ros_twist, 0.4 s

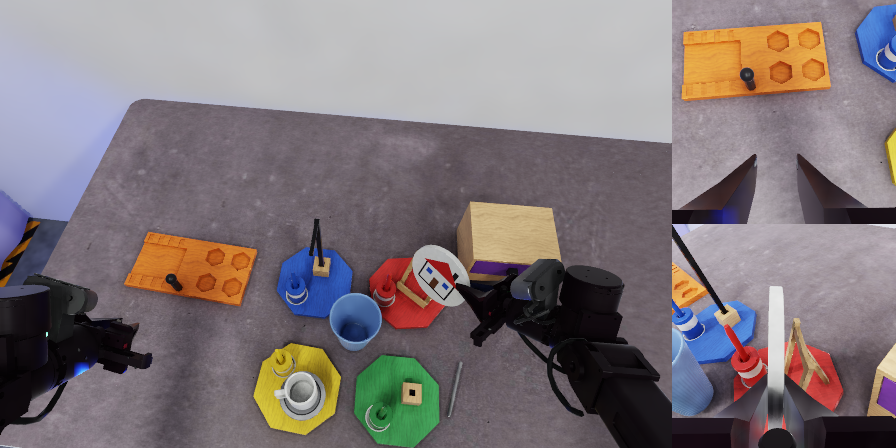R 436 -168 145, 51 72 -46, 70 -66 -25, 9. L 296 314 198, 57 -8 -82, -14 -99 0, 25. Camera 152 -4 782, 51 7 -86, 12 -99 -1

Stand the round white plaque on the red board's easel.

right_twist: {linear: {x: 0.047, y: 0.039, z: -0.066}, angular: {x: -0.14, y: -0.11, z: 0.20}}
right_gripper: {position: 0.000}
left_twist: {linear: {x: 0.000, y: 0.000, z: 0.000}, angular: {x: 0.00, y: 0.00, z: 0.00}}
left_gripper: {position: 0.026}
